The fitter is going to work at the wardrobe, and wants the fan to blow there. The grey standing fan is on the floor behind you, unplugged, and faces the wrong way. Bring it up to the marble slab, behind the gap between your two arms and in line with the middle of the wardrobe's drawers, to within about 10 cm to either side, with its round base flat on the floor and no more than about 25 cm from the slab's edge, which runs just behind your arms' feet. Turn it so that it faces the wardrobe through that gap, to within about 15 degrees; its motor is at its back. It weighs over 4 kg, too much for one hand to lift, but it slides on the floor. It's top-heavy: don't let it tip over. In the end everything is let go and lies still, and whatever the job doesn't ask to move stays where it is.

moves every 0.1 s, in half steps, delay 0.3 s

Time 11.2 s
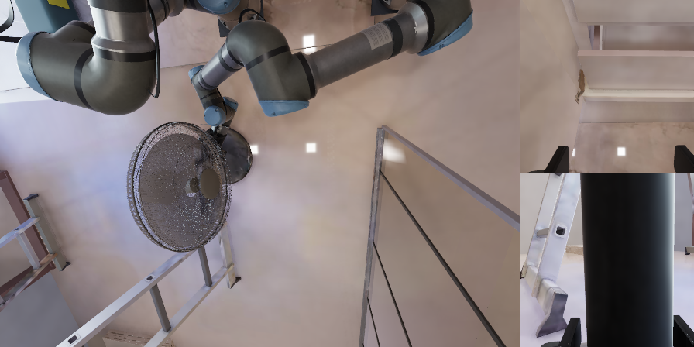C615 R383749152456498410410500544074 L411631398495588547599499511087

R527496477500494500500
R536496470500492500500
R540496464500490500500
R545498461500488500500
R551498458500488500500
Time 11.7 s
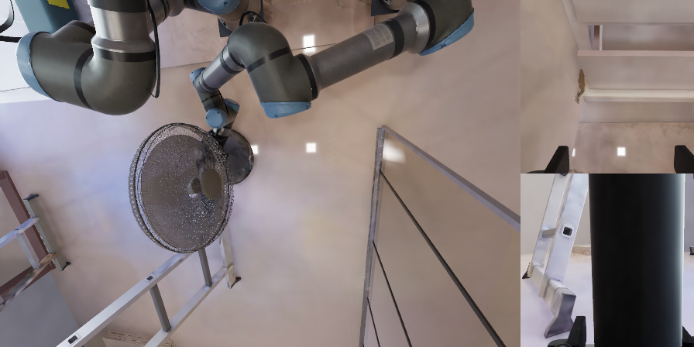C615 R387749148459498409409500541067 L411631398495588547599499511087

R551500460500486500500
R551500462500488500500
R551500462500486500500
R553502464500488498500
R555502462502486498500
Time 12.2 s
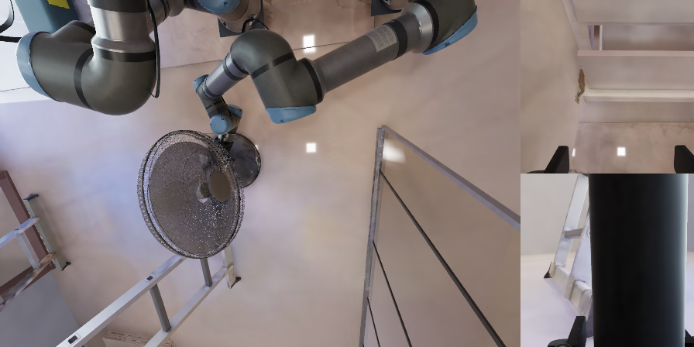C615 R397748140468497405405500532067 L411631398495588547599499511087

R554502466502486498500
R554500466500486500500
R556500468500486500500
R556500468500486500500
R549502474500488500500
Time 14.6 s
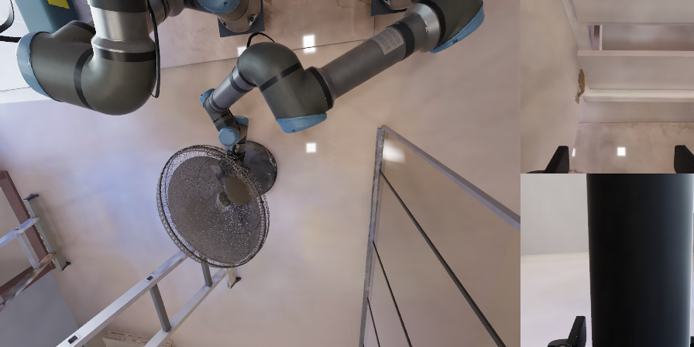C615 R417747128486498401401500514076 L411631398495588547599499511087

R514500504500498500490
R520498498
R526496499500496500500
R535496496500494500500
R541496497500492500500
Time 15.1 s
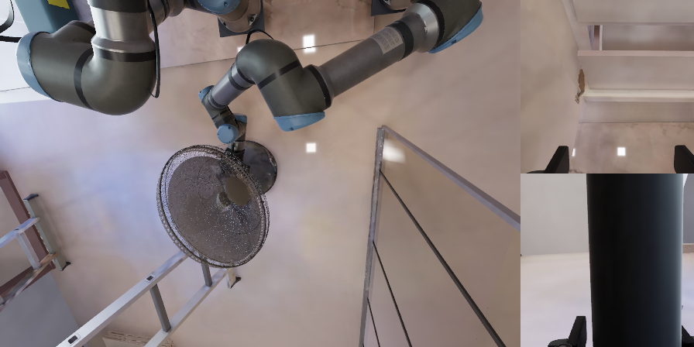C615 R418747130487498401401500513066 L411631398495588547599499511087

R549498496500492500500
R555498496500492500500
R557498497500492500500
R559498499502490500500
R557500499502490500500
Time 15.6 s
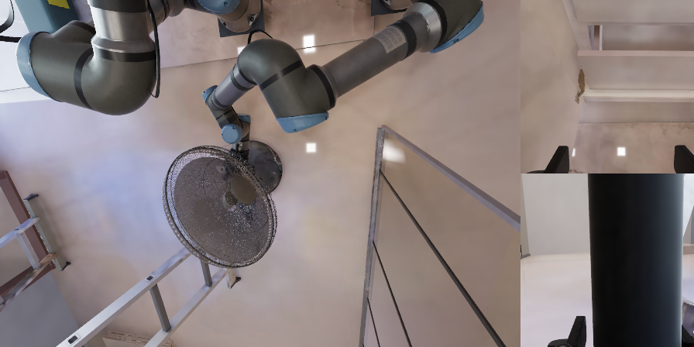C615 R427746130492498400400500508067 L411631398495588547599499511087

R558500501500490500500
R558500501500492500500
R558500501500492498500
R558500501500492500500
R556498503500492500500
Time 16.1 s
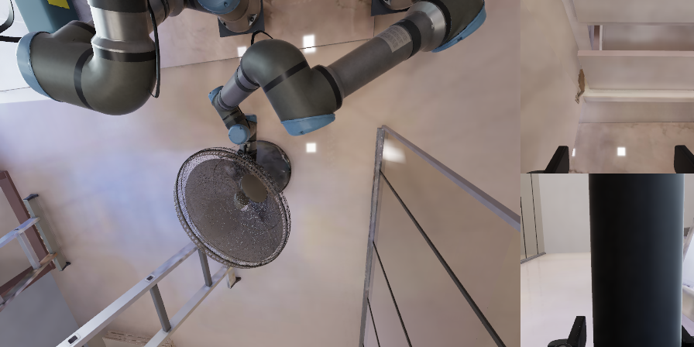C615 R439746130499498400400500501067 L411631398495588547599499511087

R558500503500492500500
R556498503500492500500
R558500505500492500500
R558500505500492500500
R550500506500492500500
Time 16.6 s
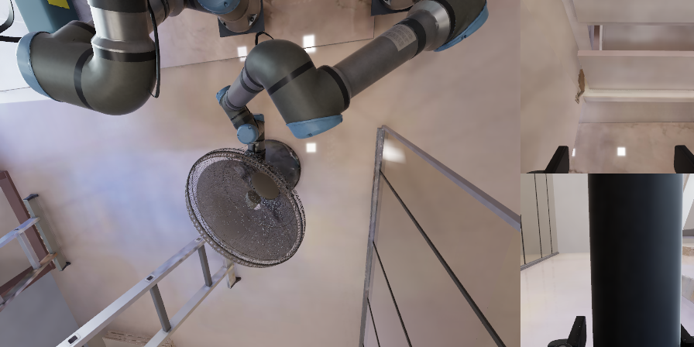C615 R451745131504498400400500496067 L411631398495588547599499511087

R542500503500494498500
R524500503
R512500499
R504502498
R504502498
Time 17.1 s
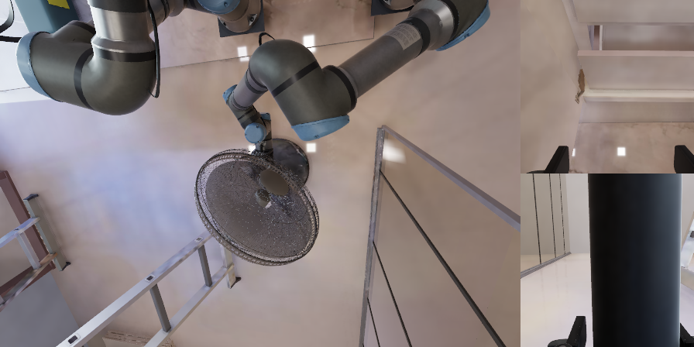C615 R461745132508498400400501492067 L411631398495588547599499511087

R504502498
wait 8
R508500501
R512500503
R520500502500498500500
R526500503500496500500
R536502502
R542502505500494500500
R548502506500494500500
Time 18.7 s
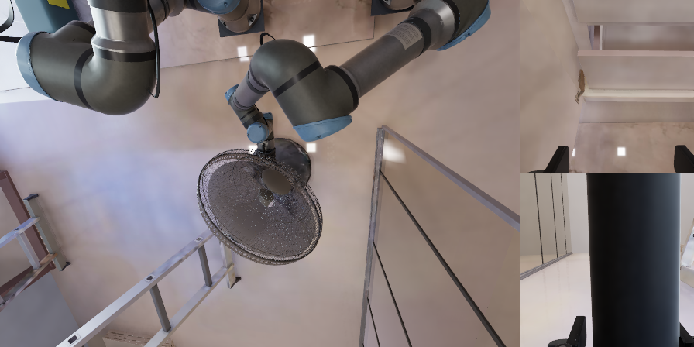C615 R463745132509498400400501491067 L411631398495588547599499511087

R553502508502492500500
R560502507502492500500
R557502509500494500500
R557500509500494500500
R557500509500494500500
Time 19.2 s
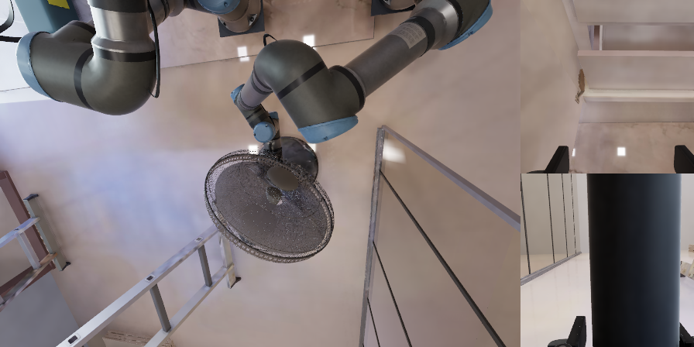C615 R473745134514498401401500486067 L411631398495588547599499511087

R557500509500494500500
R557502509500494500500
R555502510
R555502510500494500500
R555500510
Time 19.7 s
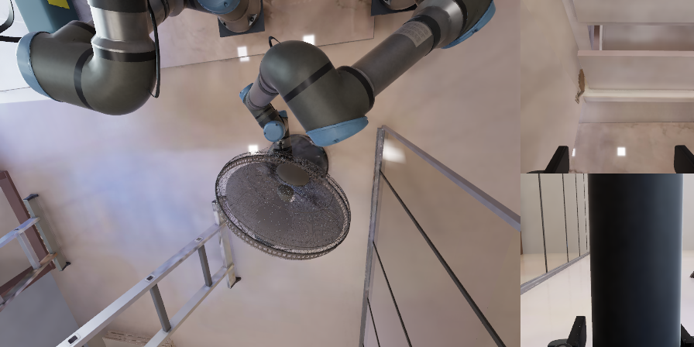C615 R486744136518498402402500482067 L411631398495588547599499511087

R555500510500494500500
R557502511
R555502510
R557502511500496498500
R555500512
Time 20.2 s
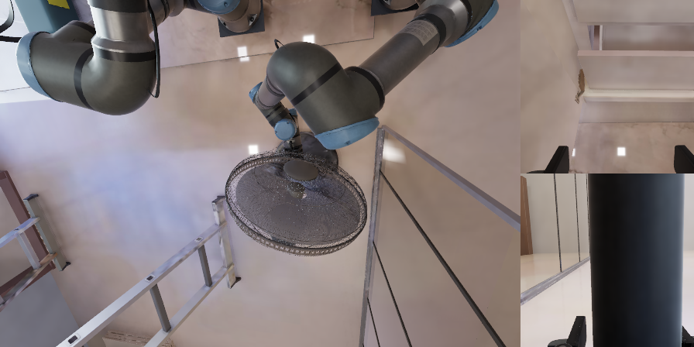C615 R498744139521498402402500479067 L411631398495588547599499511087

R555500512
R555502512500498500500
R547502510
R541502509
R524500505
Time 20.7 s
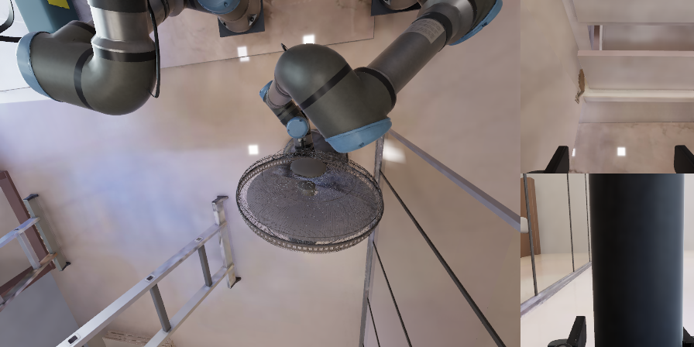C615 R510744141523498403403501477067 L411631398495588547599499511087

R510500501
hold
hold
R492506499500516500510
R482512498500534500510
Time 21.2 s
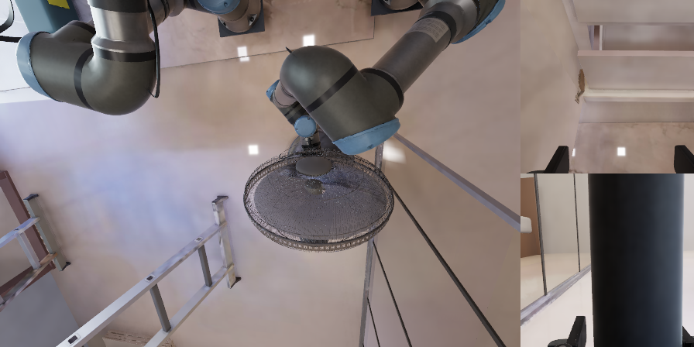C615 R515745142523498403403501477066 L411631398495588547599499511087

R478520497500556500510
R478524497500568500500
R482518502502574500500
R481512506502574500500
R483504508502562500490
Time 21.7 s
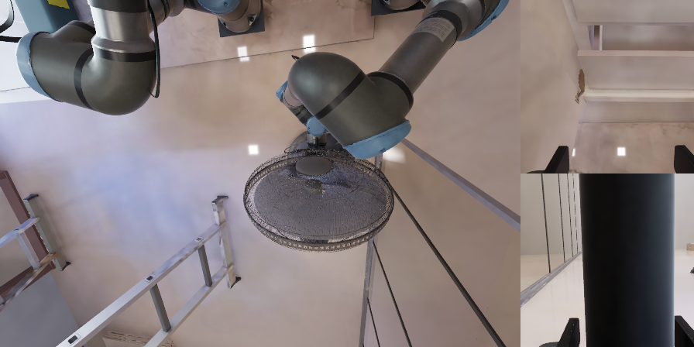C615 R512747141493497400400501507076 L411631398495588547599499511087

R485502508500552500490
R485504510500530500490
R489504511500516500500
R484504514500506500500
R482502518500508500500
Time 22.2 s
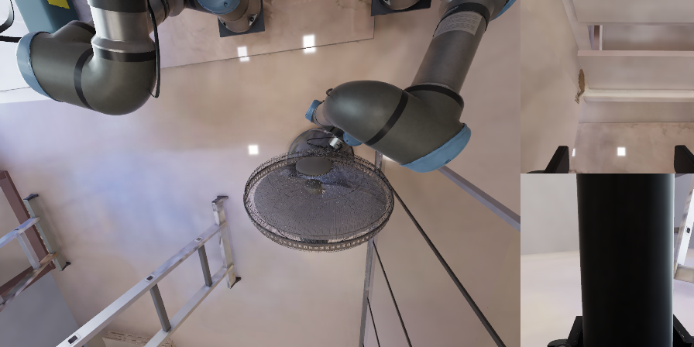C615 R508748143448498414414500552067 L411631398495588547599499511087

R471502525500512500500
R466500530502516500500
R462500536502518500500
R461500542500518500500
R459500544500518500500
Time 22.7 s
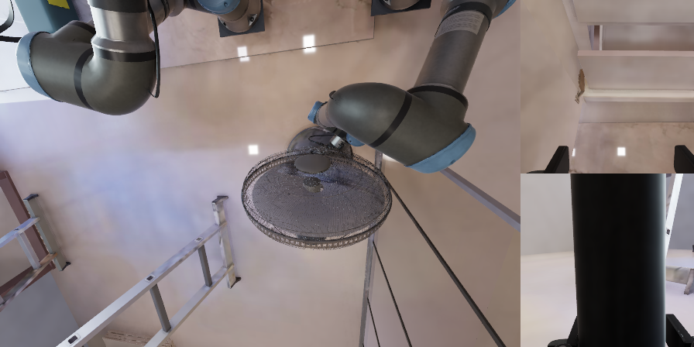C615 R503748147443498418418500557067 L411631398495588547599499511087

R460500546500520500500
R462500546500518500500
R462502548500516500500
R464502546500514500500
R464500546500514500500
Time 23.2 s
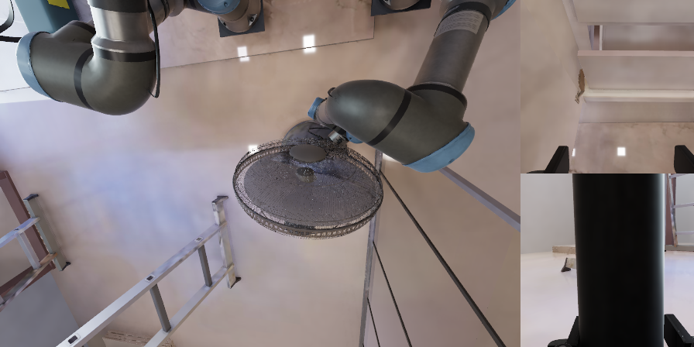C615 R495748156432498427427500568067 L411631398495588547599499511087

R466500546500514500500
R466500548500512500500
R469500545500510500500
R471500545500510500500
R471500543500508500500
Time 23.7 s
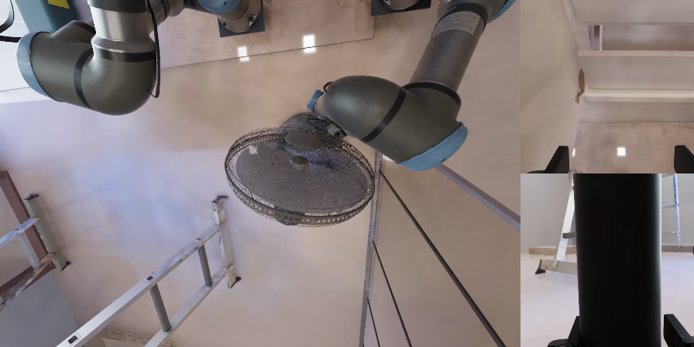C615 R488748166425498434434500575067 L411631398495588547599499511087

R471500545500508498500
R471500543
R473500541500506500500
R473500541
R473502541
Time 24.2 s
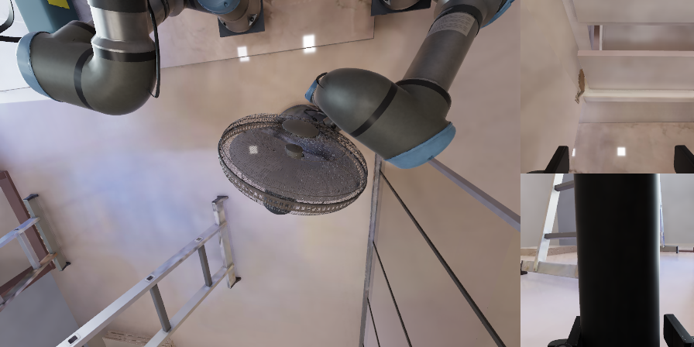C615 R482747176422498438438501578067 L411631398495588547599499511087

R473504541
R475502539
R475502539
R473500539
R476500533
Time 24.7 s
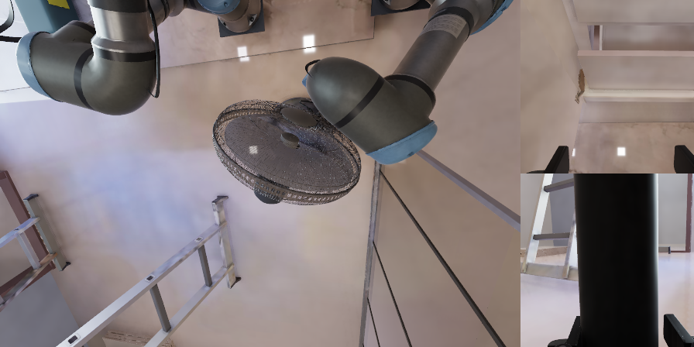C615 R476747184421497439439500579067 L411631398495588547599499511087

R481500528500498500500
R490500517
R493502509
hold
hold
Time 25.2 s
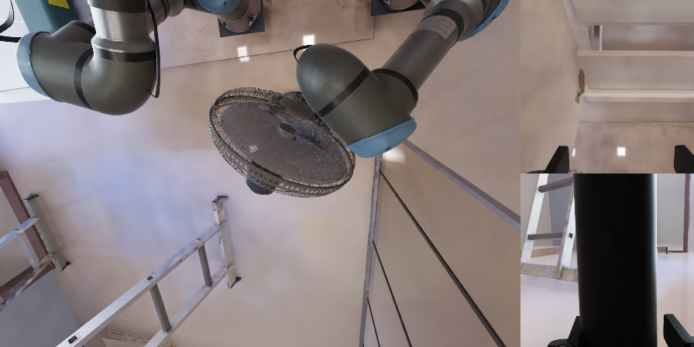C615 R472747191421497438438500579067 L411631398495588547599499511087

R503504492502484500510
R506504483502466500510
R507508479500444500510
R504510480500432498500
R504510484500426498500
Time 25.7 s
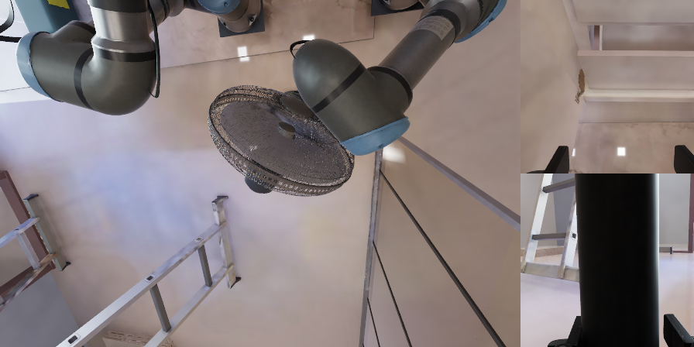C615 R472747189428498431431500572076 L411631398495588547599499511087

R508506483500426500500
R510500485500438500490
R513502489500448500490
R513502493500470500490
R512500497500486500500
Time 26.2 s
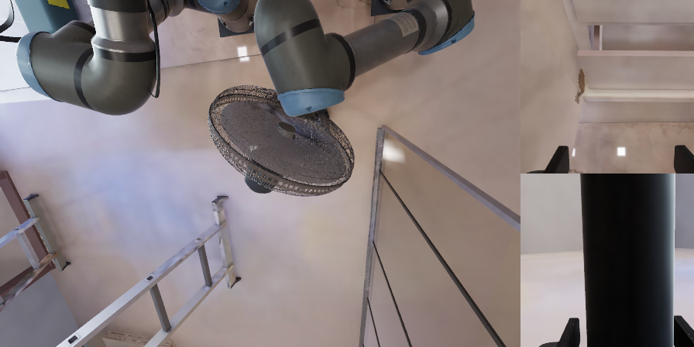C615 R474748185475497403403500525076 L411631398495588547599499511087

R516502502502494498500
R520500502500494500500
R528496503500490500500
R534496504500488500500
R542498505500484498500
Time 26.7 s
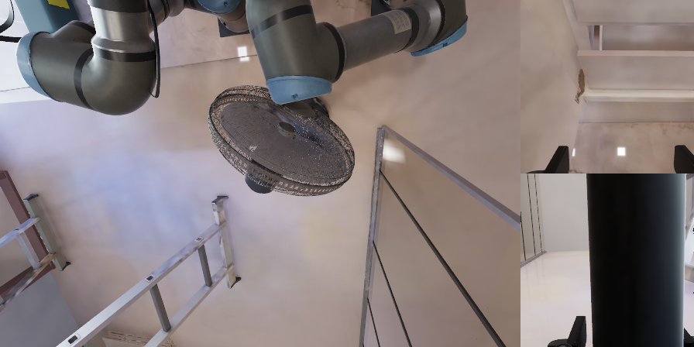C615 R477748184490498400400500510067 L411631398495588547599499511087

R543498507500484500500
R545498509500482500500
R545500511500482500500
R545500511500484500500
R547500512500486500500
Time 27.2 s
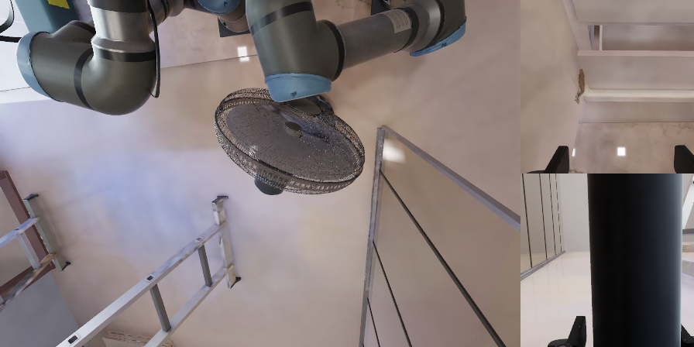C615 R486748185501498400400500499067 L411631398495588547599499511087

R547500514500486500500
R545498513500486498500
R543498515500486498500
R543498513500488500500
R545500515500488500500
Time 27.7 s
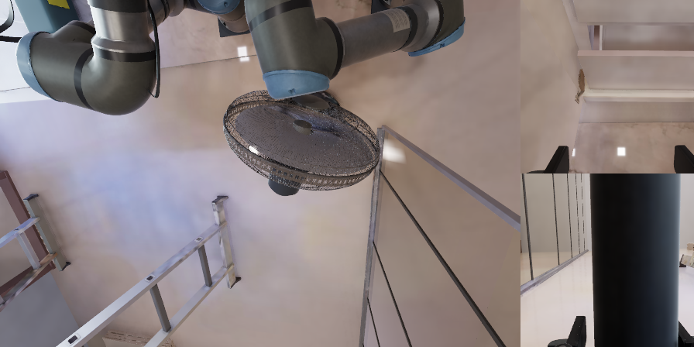C615 R495747188513498401401500487067 L411631398495588547599499511087

R545498515500490500500
R544498517500490500500
R542498517500490500500
R540500517500492500500
R542498517500492498500
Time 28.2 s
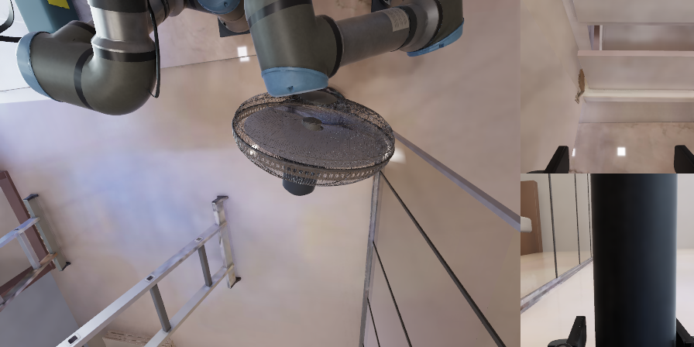C615 R505747191521498402402500479067 L411631398495588547599499511087

R542498517
R542498517500494500500
R537500514
R531500512
R517500508
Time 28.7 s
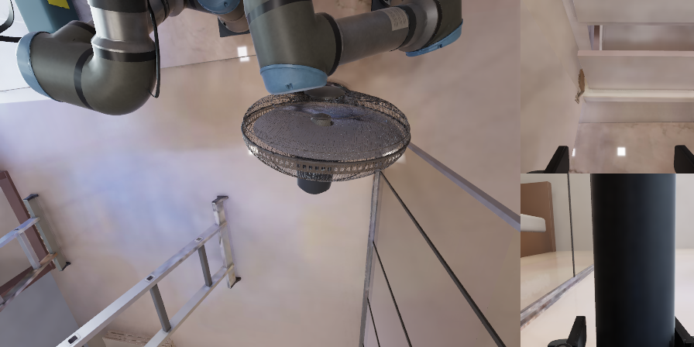C615 R514746195526498404404500474067 L411631398495588547599499511087

R509500505
R504500502
R504500500
hold
hold
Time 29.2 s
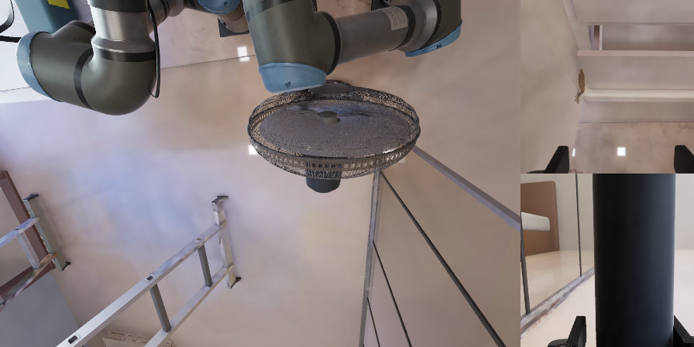C615 R517746197527498404404500473067 L411631398495588547599499511087

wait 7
R497500510500500498522
R492498517500500498522
R484496532500500498521
R479494540500502500508
R477492556
R480492564
R480490570
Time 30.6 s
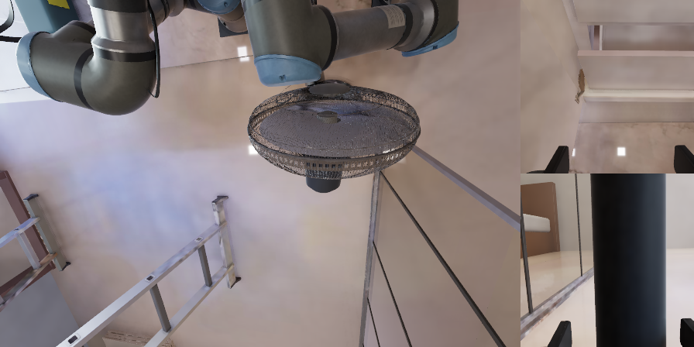C615 R515746202527498404404501473088 L411631398495588547599499511087

R480492568
R483492558
R486494549500502502500
R493496527
R497498512
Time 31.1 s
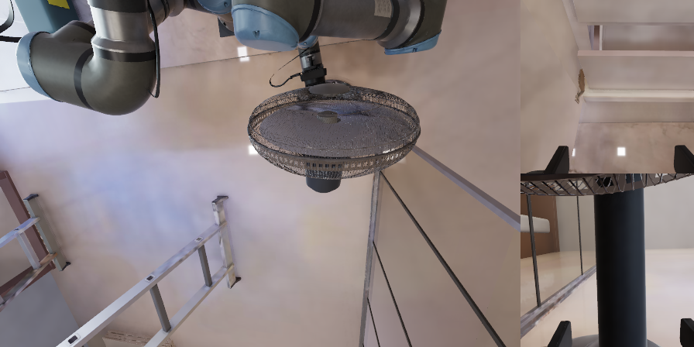C615 R511744217527498404404501473088 L411631398495588547599499511087

R498500500
hold
hold
hold
hold
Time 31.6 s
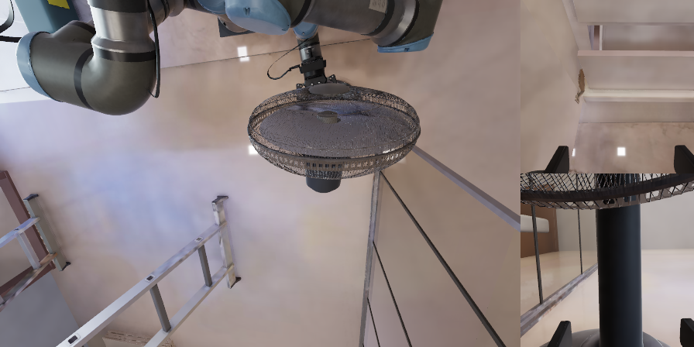C615 R510743220526498403403500474088 L411631398495588547599499511087

hold
hold
hold
hold
hold
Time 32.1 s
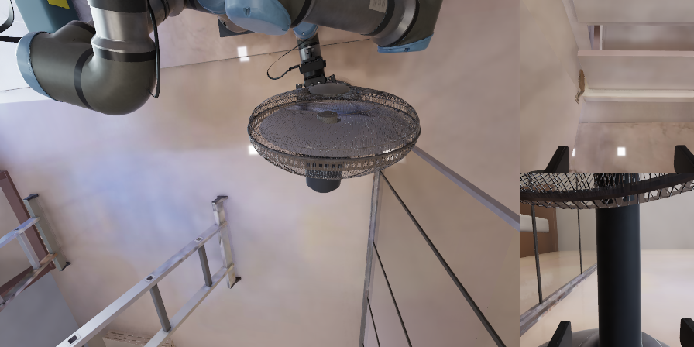C615 R510743220526498403403500474088 L411631398495588547599499511087

hold
hold
hold
hold
hold
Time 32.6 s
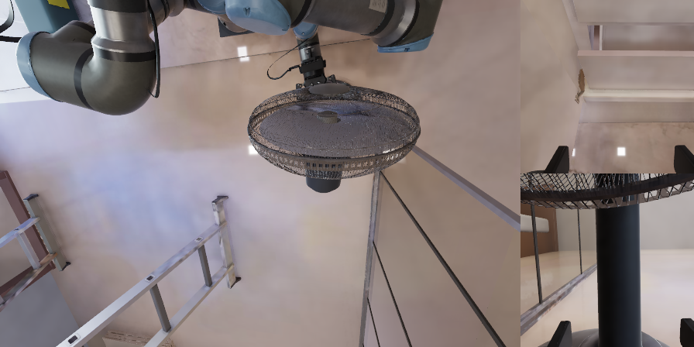C615 R510743220526498403403500474088 L411631398495588547599499511087

done
